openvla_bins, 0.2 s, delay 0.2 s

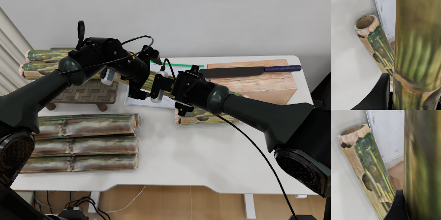R 74 -57 718, 14 -5 99, 28 -96 -9, 62. L -37 -92 686, 43 12 89, 29 -96 -1, 87. Camera 855, -6 -48 -88

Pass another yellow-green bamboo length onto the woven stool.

128 128 128 128 128 128 114 132 130 137 128 128 128 222
